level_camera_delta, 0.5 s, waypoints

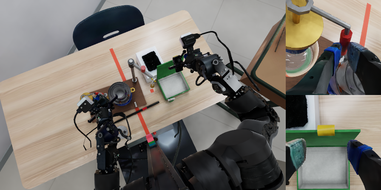R 159 568 277, -22 82 53, 93 0 37, 45. L -186 600 118, -34 53 78, 73 -37 57, 10. Camera 770, 0 98 20, 100 0 0

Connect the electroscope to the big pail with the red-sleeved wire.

R500500500500500500501 L499509498499501500490
